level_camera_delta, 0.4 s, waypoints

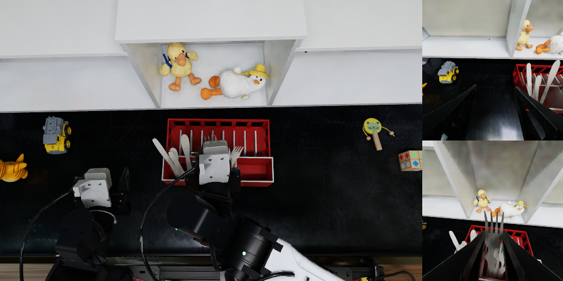R -10 584 146, -5 36 93, 100 -1 6, 25. L -236 657 107, 0 42 91, 100 0 0, 59. Camera 848, -2 96 27, 100 2 0

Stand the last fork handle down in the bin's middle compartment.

R503571498500506498496 L500500500500500500501
